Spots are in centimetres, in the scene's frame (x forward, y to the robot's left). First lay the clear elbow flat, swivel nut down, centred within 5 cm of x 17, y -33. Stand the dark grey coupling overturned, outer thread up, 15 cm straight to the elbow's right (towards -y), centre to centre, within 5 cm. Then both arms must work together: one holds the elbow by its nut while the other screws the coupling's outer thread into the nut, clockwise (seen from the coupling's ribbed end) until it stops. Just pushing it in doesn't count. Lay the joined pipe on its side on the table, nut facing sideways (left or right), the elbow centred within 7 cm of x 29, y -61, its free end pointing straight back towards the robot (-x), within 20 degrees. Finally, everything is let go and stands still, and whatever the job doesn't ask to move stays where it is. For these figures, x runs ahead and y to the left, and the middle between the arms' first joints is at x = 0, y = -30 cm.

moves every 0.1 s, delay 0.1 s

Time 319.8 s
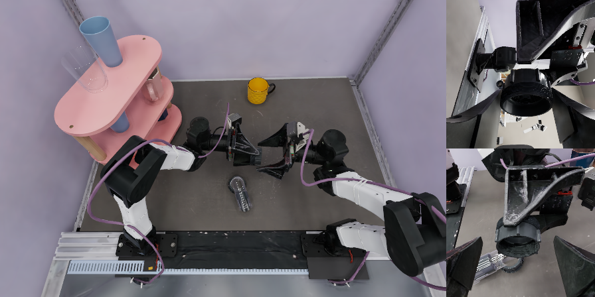C561 R523667336401496513513507599088 L523665336599500489500400503057

R498504501
R499502501 L501499502
hold
hold
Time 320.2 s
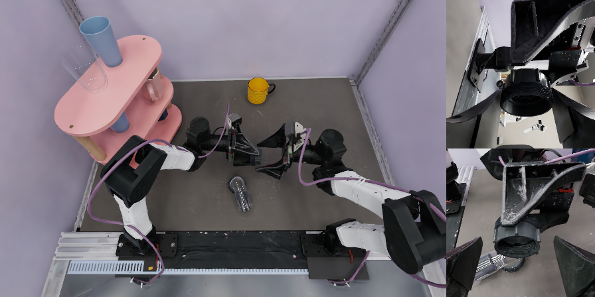C561 R523668336401497513513508599088 L523665336599500489500400503057

hold
hold
hold
hold
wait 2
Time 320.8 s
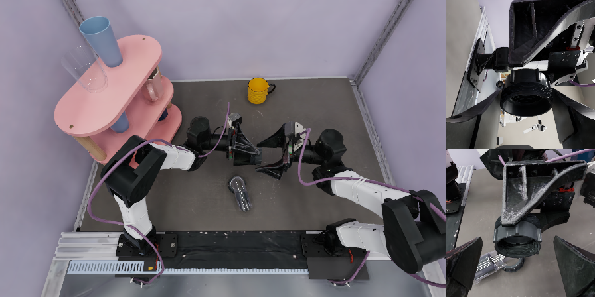C561 R523668336401497514513508599088 L523665336599500489500400503057

R500499499501500500460
R500499499501500500460
R500500499500500500460
R500500500500500500460
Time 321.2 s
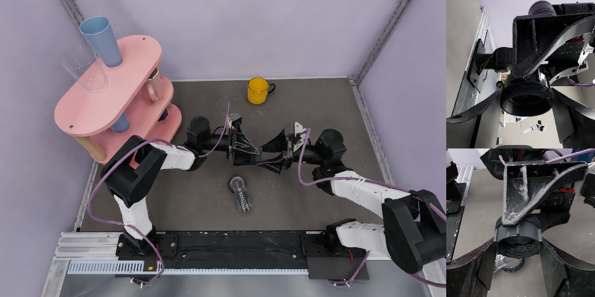C561 R523668336401497513513508599051 L523665336599500489500400504057

R500499500500500500460
R500499500500500500460
R500499500
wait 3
L500500499501500500533
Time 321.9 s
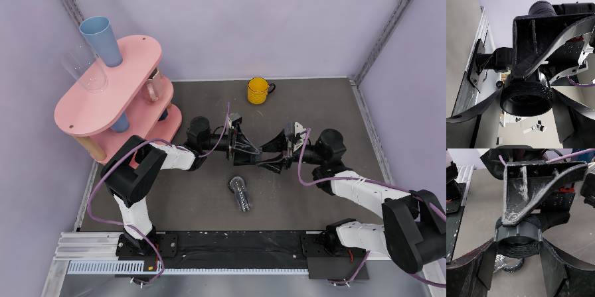C561 R523668336401497513513508599051 L523665336599500489500400504057

L500500499500500500533
L500500499501500500531
hold
hold
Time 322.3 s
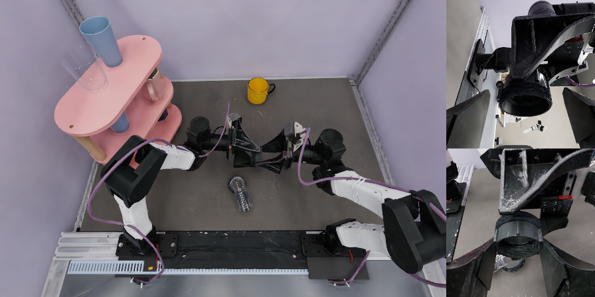C561 R523668336401498513513509599051 L523665336599500489500400504088

hold
hold
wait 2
R515499499 L493502499500499503500
R530499498 L486503500500499506500
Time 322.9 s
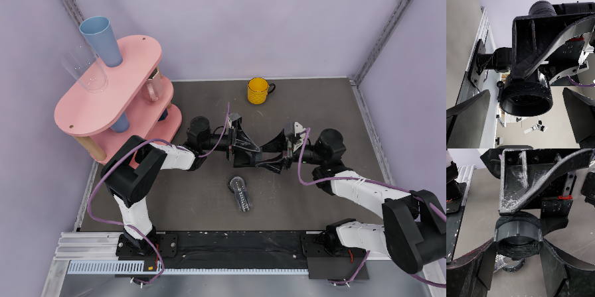C561 R523668336401497513513509599051 L523666336599500489500400503088

R543500496 L480505500499498508500
R537504494 L481502499500498507500
R535509493497502500490 L486507494499499511500
R535511497496506500490 L490514490497500515500
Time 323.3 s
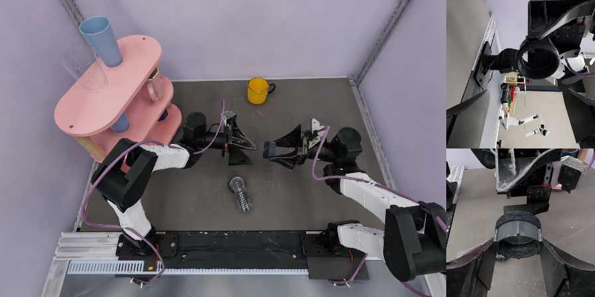C561 R533665339402496518518504598051 L520665339600506493506400502088

R538510501497511500490 L492516490496499517500
R541507507498514500490 L494514493497498518500
R540507509498515500490 L495513495498497519500
R538509510497515500490 L495513495498497519500
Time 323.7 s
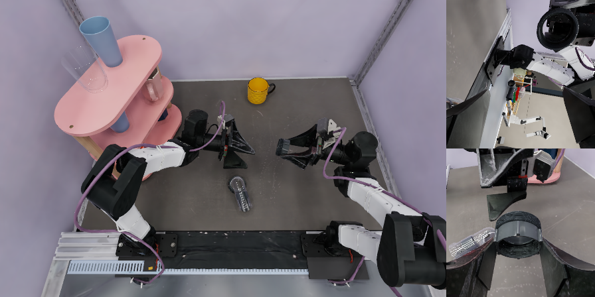C561 R545665342405496531531502595051 L518669337598521494521402505088

R539510512496516500490 L494514494498497520500
R539510512496516501490 L494515491498497521500
R538511512496516501490 L496513490498498519500
R540511514496517501490 L495512489498498519500
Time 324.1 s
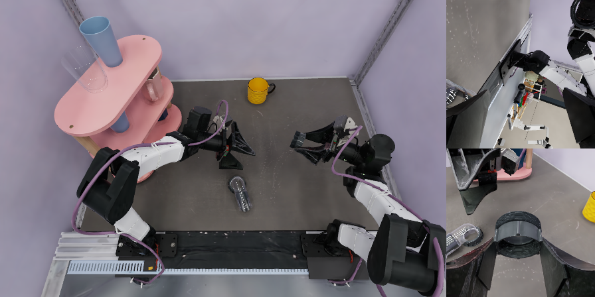C561 R557664347412496547547500588051 L516673337592538498538408508088

R541510516496518501490 L495511490499498520500
R540510517497518501490 L495510491499498519500
R529510513497513501490 L494510491499497521500
R517509509497508502490 L493513491498496523500
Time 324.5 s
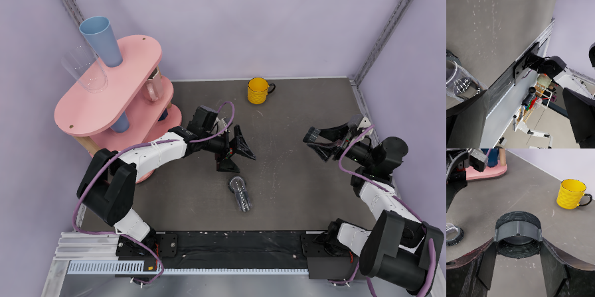C561 R568664351420496561561500580051 L516677336584555499554417510088

R509507505497504501490 L492515491498495526500
R507506503498503501490 L491517491498495528500
R507506503498503501490 L490520491497495529500
R506506503498503501490 L489525491495494531500
